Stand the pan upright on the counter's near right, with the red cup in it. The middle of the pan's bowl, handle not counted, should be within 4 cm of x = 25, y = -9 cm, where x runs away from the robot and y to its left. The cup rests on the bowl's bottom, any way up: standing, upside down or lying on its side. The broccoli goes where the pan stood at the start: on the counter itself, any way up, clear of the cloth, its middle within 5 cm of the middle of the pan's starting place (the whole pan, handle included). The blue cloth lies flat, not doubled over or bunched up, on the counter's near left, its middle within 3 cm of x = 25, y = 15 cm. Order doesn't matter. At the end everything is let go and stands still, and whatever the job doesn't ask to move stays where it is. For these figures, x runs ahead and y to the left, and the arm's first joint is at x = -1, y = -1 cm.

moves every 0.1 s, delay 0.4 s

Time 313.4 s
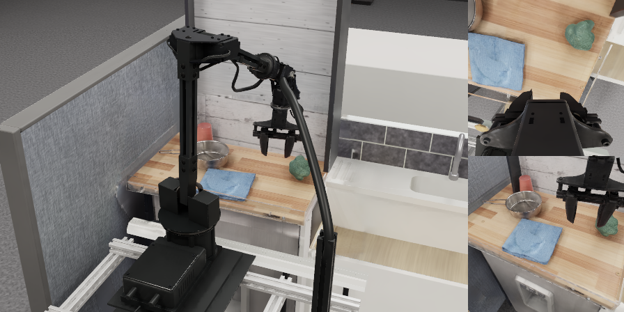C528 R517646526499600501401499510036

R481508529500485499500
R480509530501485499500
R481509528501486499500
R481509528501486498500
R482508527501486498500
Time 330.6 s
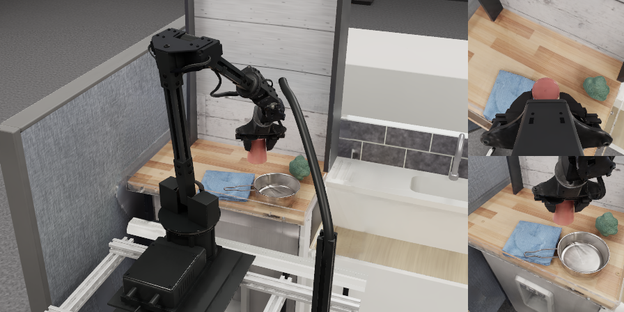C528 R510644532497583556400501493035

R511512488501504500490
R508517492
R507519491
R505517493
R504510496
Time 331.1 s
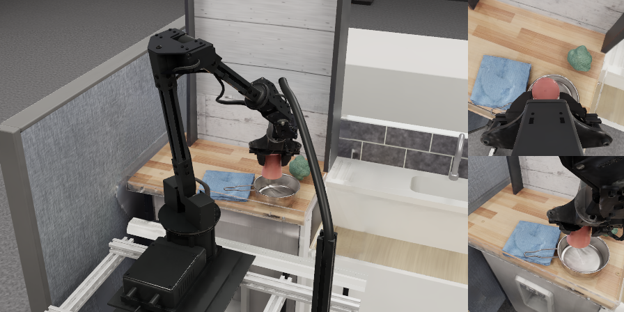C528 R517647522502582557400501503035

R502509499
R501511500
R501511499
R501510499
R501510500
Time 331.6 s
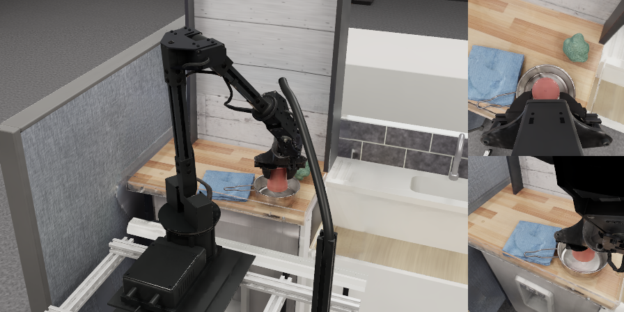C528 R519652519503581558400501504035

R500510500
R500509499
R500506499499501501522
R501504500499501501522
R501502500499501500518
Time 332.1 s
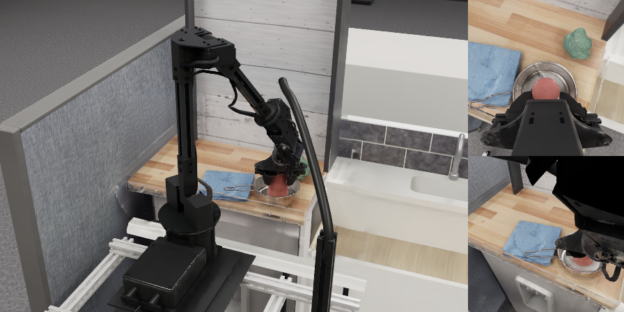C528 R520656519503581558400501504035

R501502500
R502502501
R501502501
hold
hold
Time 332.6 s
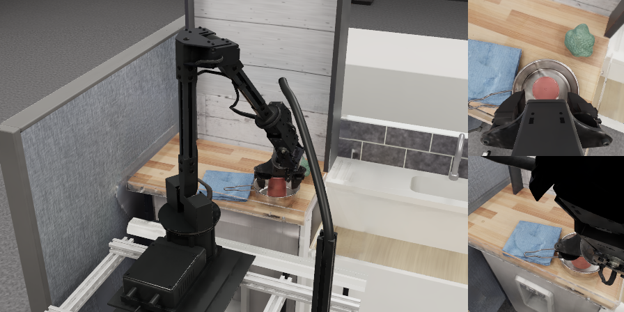C528 R519658519503581558400501504055

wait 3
R500486500
R500472500
R496468504502498498500
R493471508502498497500
R487480509496501499500
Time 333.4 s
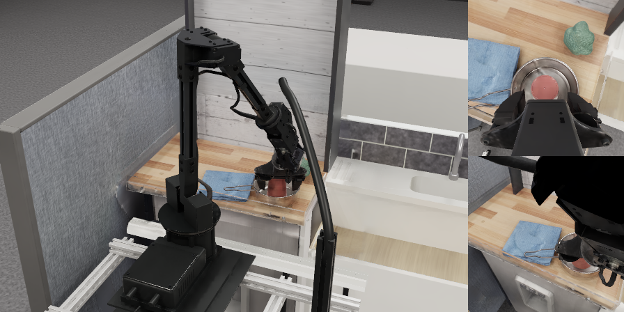C528 R519658518503583556400500505056

R484486510492504500500
R482489512489505501500
R480491513487505501500
R477493515487504501500
R473495515486505502500
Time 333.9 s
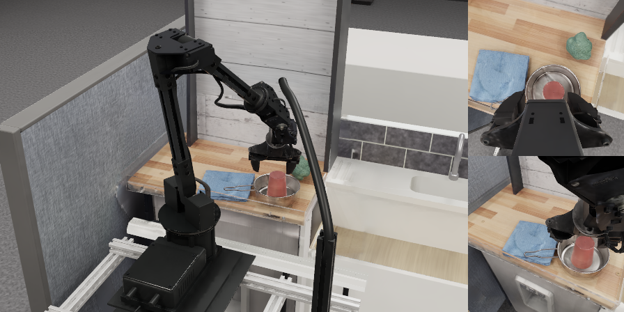C528 R516649520503586551401497510056

R474499514485505502500
R475501513485505502500
R477505511484506503500
R479507510484506503500
R482513509488504502500
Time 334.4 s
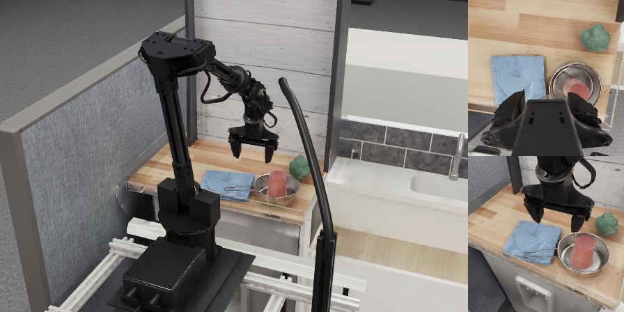C528 R506646526506596527404499527056

R484516508493501501500
R489512505496500500500
R494511504
R498512503
R499512501
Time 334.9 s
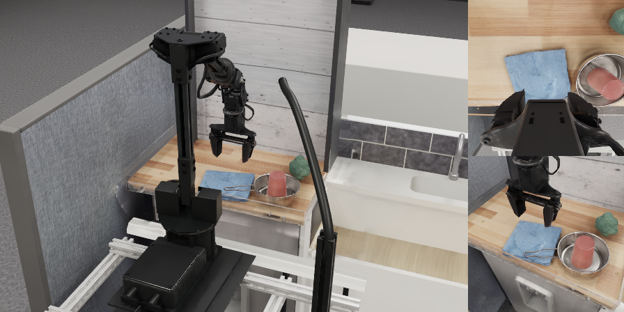C528 R496651530503600502408502539056

R499509500
R498508499
R498508499
R498508499
R498508499
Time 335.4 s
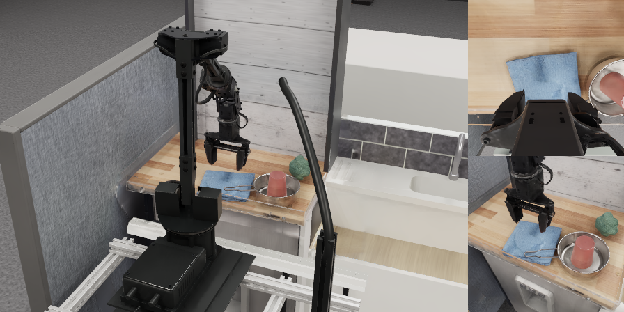C528 R494656532503600501408502539056

R499506499
R499503499
R500502498
hold
hold
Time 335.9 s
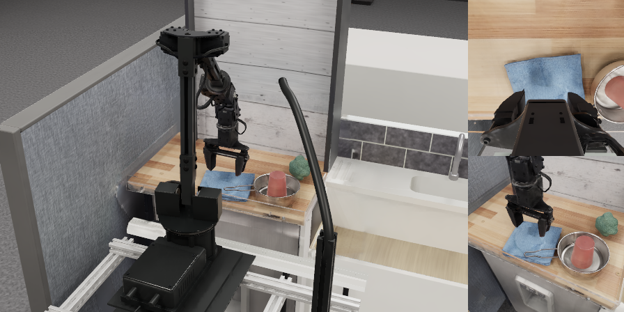C528 R493660533503600501408503539056

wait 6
R500508500
R500517501
R499519499
R499517498
R490509507
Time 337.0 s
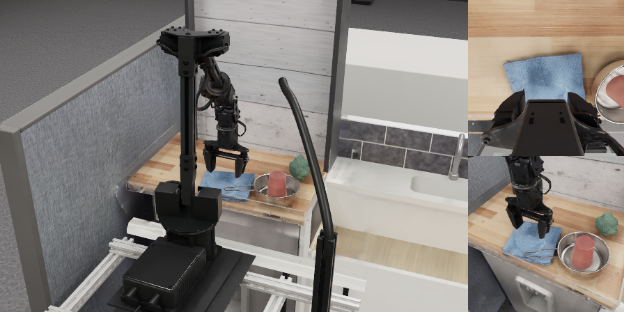C528 R493661532503600501408503539056

R481504516
R473504519
R469505517
R468504515
R467504514
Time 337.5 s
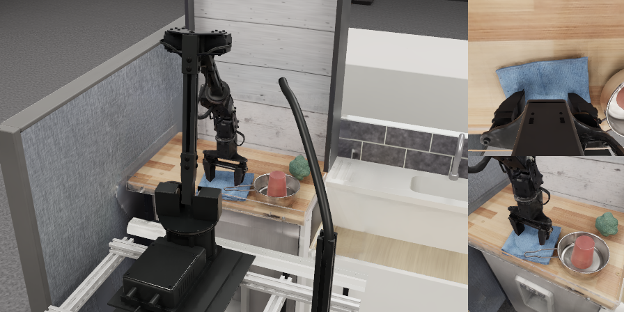C528 R492667534504600501408503540056

R465504512
R465504510
R465504507
R467504505
R479504502
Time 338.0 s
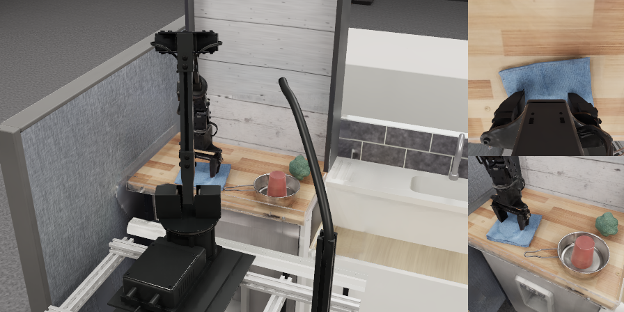C528 R478667544505600503408503539056

R491492499
R497480499
R498473500
R498468503
R498477504
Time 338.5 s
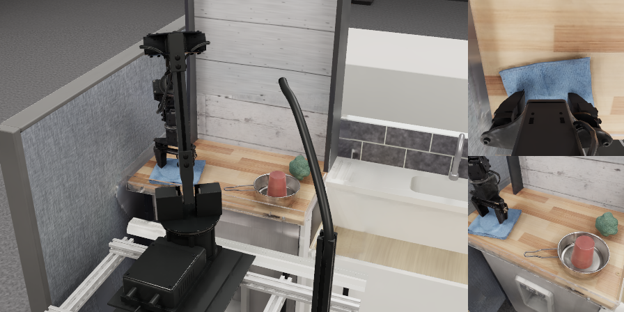C528 R465667547504600502407504538056

R499490503
R499496501
R499496501
R499496501
R499496501
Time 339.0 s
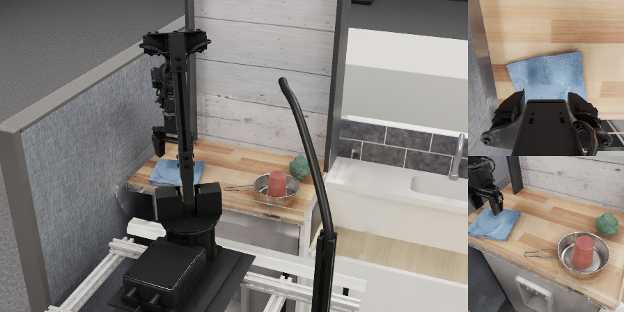C528 R465659546505600498407505538056

R499496502
R499497502
hold
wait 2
R502496500
R504492500
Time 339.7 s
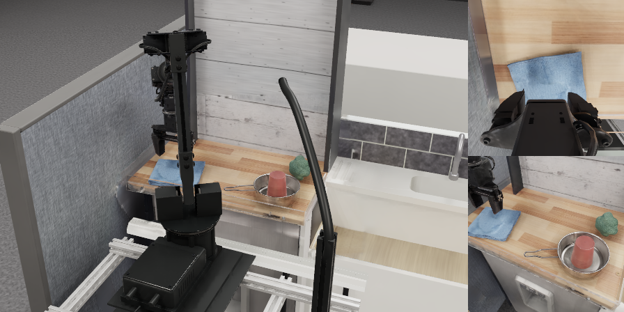C528 R465658546505600499407505538056

R514491500501503500500
R522490499501506500500
R531494498500513500500
R535497497500518500500
R538500496499518500500
R539501495499518500500
R532501495499514500500
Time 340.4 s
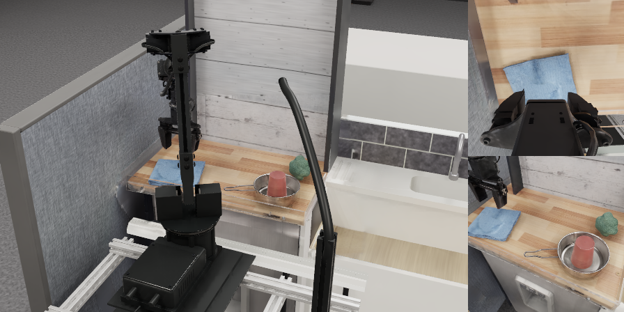C528 R470653547504600500410504544056

R532501495499513500500
R535502495499515500500
R532502496499514500500
R533503495498513500500
R536502496499515500500
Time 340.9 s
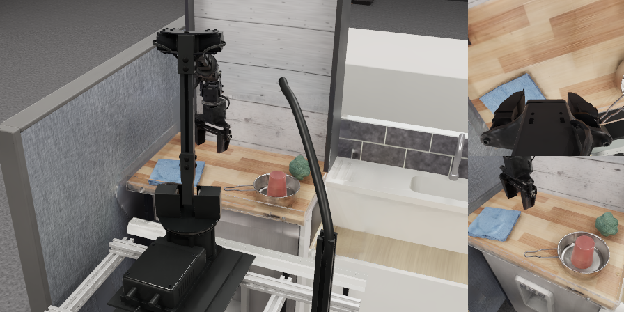C528 R488652546504600499425503566056

R533503497499514500500
R533504496498513500500
R535504496499515500500
R532504496499513500500
R533504495498513500500
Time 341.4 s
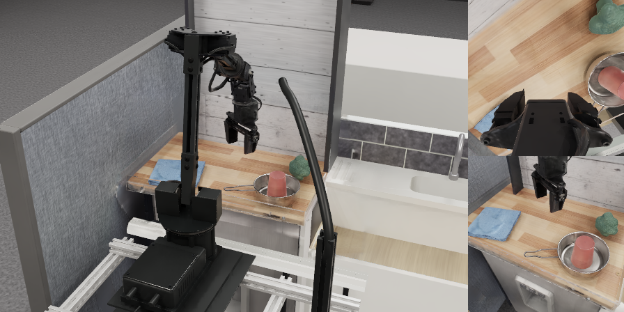C528 R504652544503600499443503582056

R532504495498513500500
R530505495499512500500
R520505496499508500500
R516504497498507500500
R515504497498506500500
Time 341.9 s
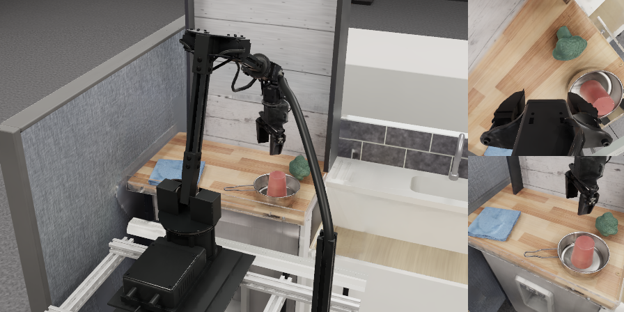C528 R520651543502600498464503593056

R515504498499505501500
R513504497499505501500
R511504497499504500500
R509505497498504500500
R508505498498504500500
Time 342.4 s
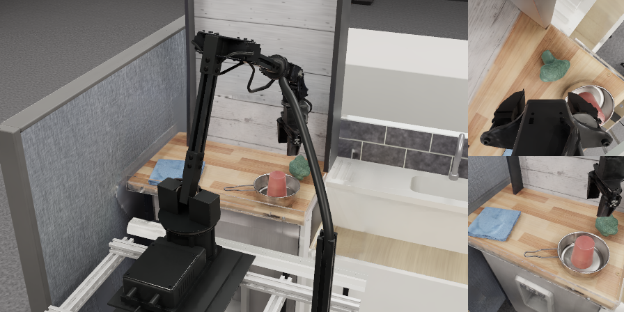C528 R529651542502600498477502597056

R509504498499503500500
R508504497499503500500
R505504497
R503504498
R502504499
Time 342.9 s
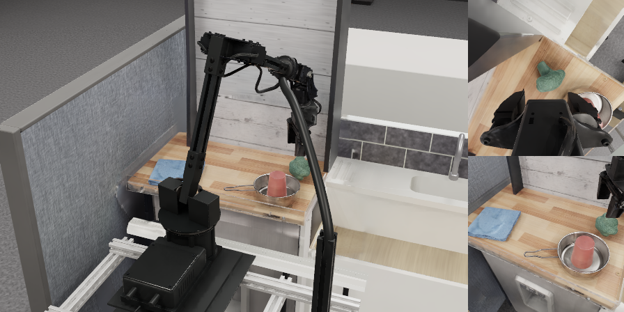C528 R534652542502600498484502599056

R502504498
R501504498
R501504498
R501503498
R501502499
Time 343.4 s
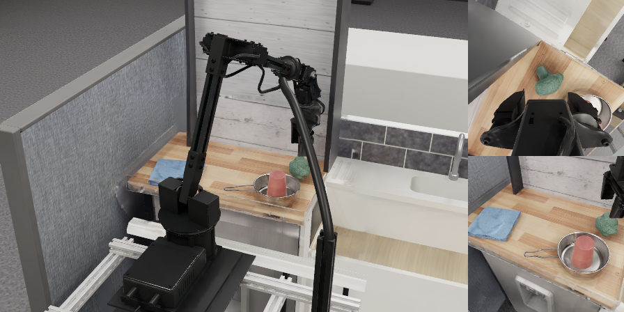C528 R535652542502600498486502599056

hold
hold
hold
hold
R500513499
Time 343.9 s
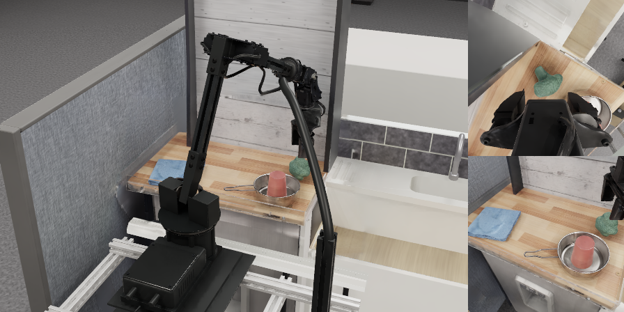C528 R535652541502600497486503599056

R500526498
R500530498
R499528497
R499516498499500501460
R499506498499500501460
R499501499500500500460
R499501499500500500462
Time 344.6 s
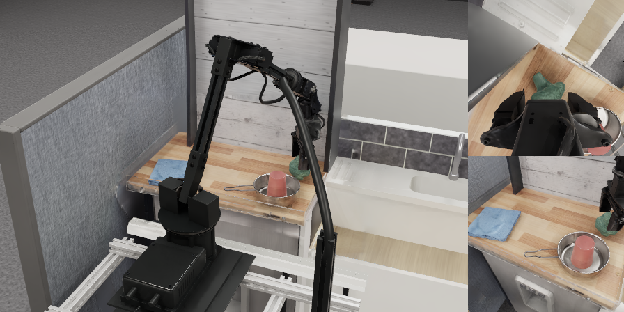C528 R536661542502600497487503599056

R499501500501499500462
R499501500501499500462
R499489500
R499477500
R500471500
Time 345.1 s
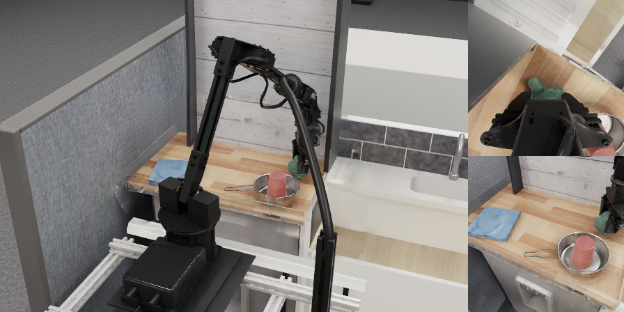C528 R536663541502600497487504599039

R501465502
R502477502
R502489503
R501496502
R500496501
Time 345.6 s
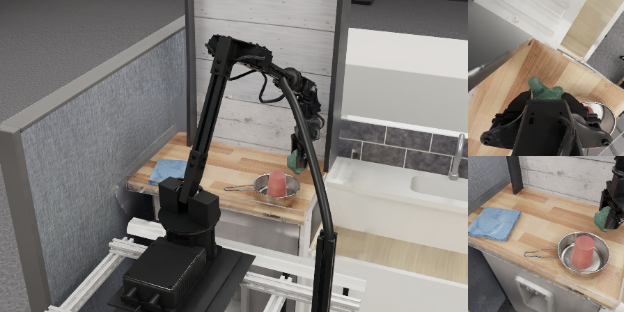C528 R535657540500600494487506599039

R500496501
R501497501
R500497501
R500497501
R500498501
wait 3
R486500506500502500490
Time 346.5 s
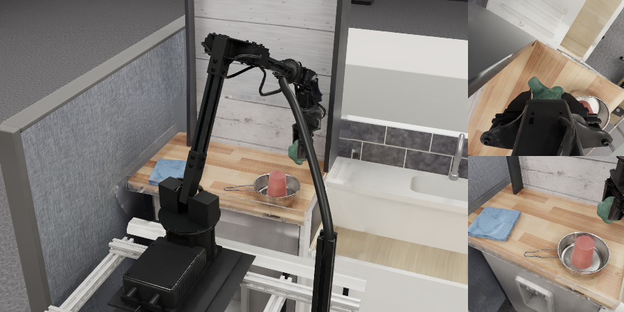C528 R535653540501600496487504599039

R473500511500503500490
R470499514
R466501513499500500490
R465502514499502500490
R463501515500501500490
R473502510
R474502510500500500490
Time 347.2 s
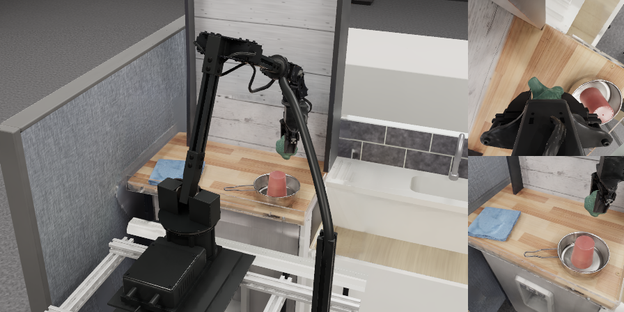C528 R527652544501600496491504599039

R468502513500502500490
R464502514500502500490
R472502511
R474502511500500500490
R469503512500502500490
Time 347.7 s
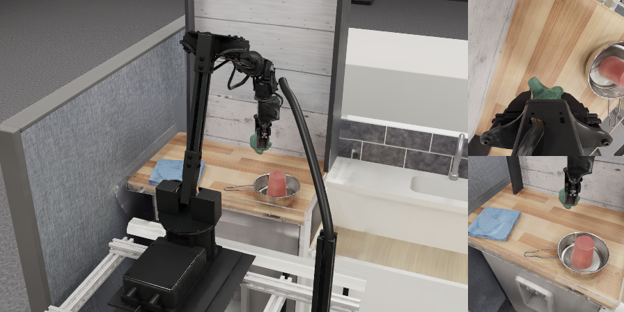C528 R513652550501600495496505600039

R464503515500502500490
R472503511
R474507510499500500490
R470510511499503500490
R469512511498503500490
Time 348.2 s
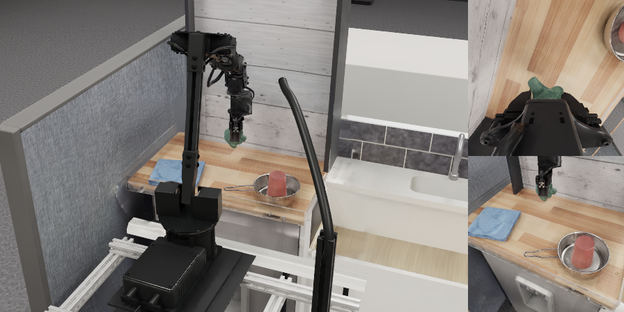C528 R499651556502600497500503600039

R480509507
R487512504
R488516503
R489517504
R489513503
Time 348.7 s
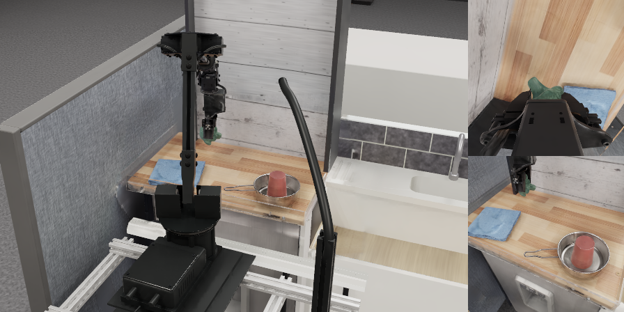C528 R485653562502600497504503600039

R494512502
R497512501
R498512501
R498512499
R498512499
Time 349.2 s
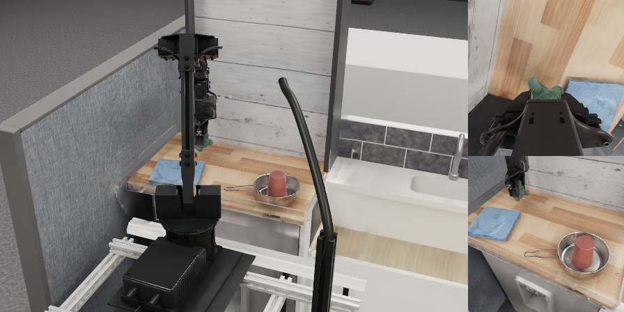C528 R481658563502600495504505600039

R498512500
R497512499
R497509499500500500519
R498506499500500500519
R498505498499500500515
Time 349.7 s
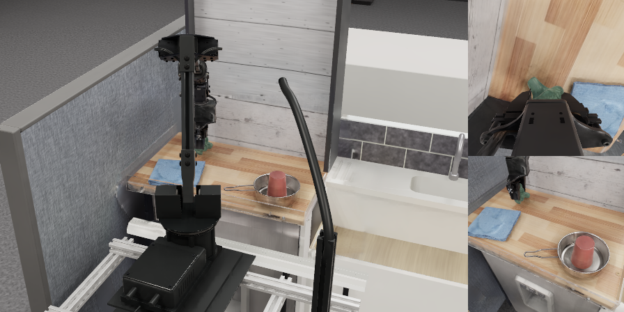C528 R481661564502600496504504600039

R499505497
R498505498
R498505498
R499504498
R500503499
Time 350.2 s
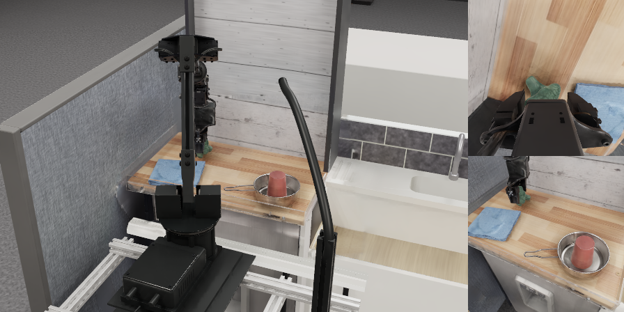C528 R481662565502600497504503600056

hold
hold
hold
hold
R500487500
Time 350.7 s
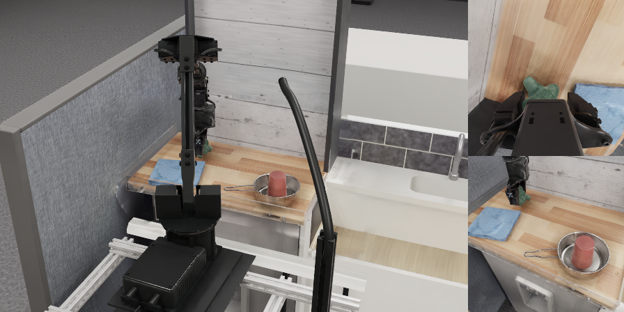C528 R481663564502600496504504600056

R500475500
R500468499
R500461500
R500463496
R500466493
R501478495
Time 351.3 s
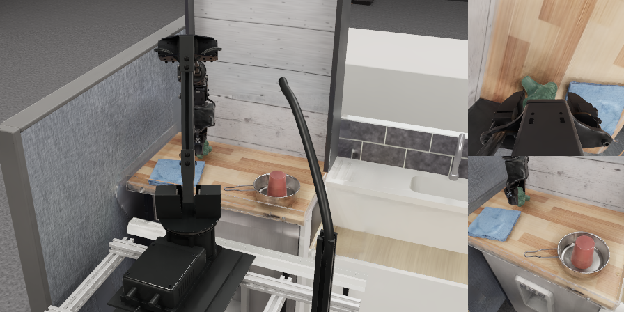C528 R481660562502600493504507600056

R500490499
R500497500
R500497500
R500497499
R500497499
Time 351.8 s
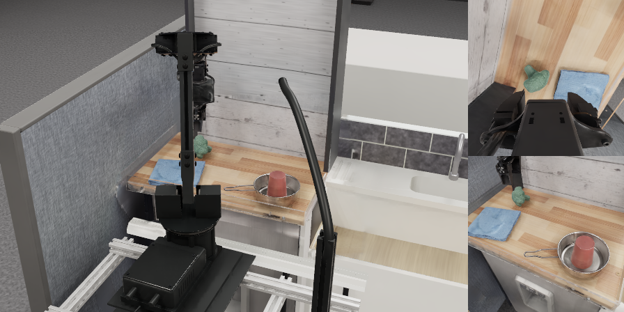C528 R480647561502600495504505600056

R500498500
R500498500
hold
hold
hold
hold
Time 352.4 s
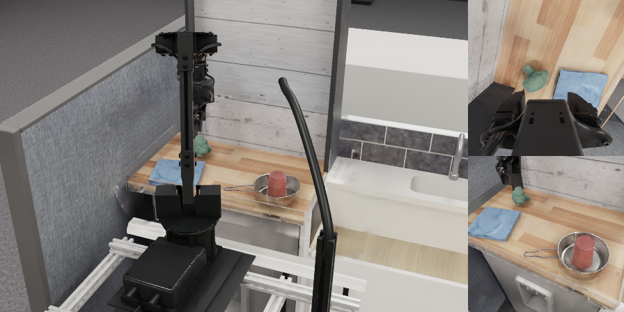C528 R480647561502600495504505600056

hold
hold
hold
hold
hold
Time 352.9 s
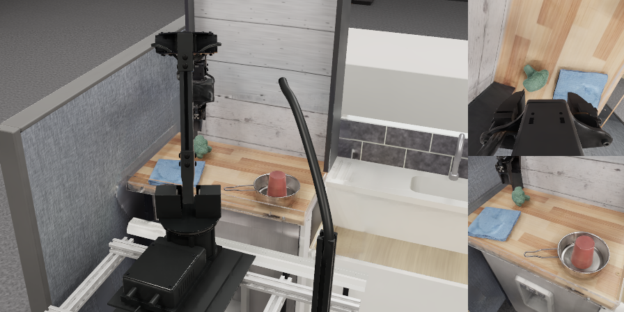C528 R480646561502600495504505600056

hold
hold
hold
hold
hold
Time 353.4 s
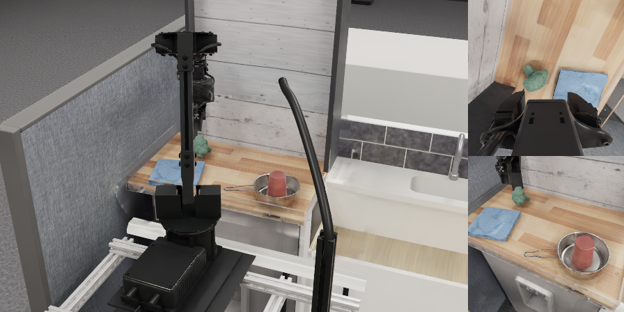C528 R480646561502600495504505600056

hold
hold
hold
hold
hold
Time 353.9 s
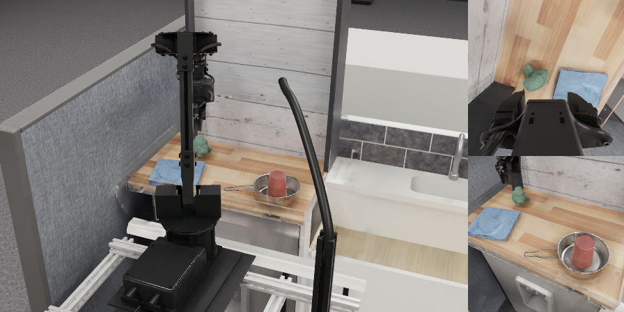C528 R480646561502600495504505600056

done
